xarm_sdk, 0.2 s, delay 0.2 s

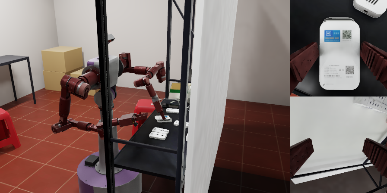R 444 -303 152, 92 32 23, -27 94 -22, 76. L 483 -30 41, 38 16 -91, 40 -92 0, 62. Camera 938 -1681 816, -32 88 -34, 94 34 0
right.set_servo_cartesian([444.1, -303.5, 151.6, -44.1, 71.3, -26.7])
right.set_gripper_position(698)
left.set_servo_cartesian([483.1, -30.1, 41.4, 180.0, -24.4, 23.4])
left.set_gripper_position(571)

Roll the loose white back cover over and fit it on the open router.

right.set_servo_cartesian([444.1, -303.6, 151.6, -44.3, 71.4, -26.9])
right.set_gripper_position(693)
left.set_servo_cartesian([489.9, -25.5, 36.7, 180.5, -24.5, 23.2])
left.set_gripper_position(511)
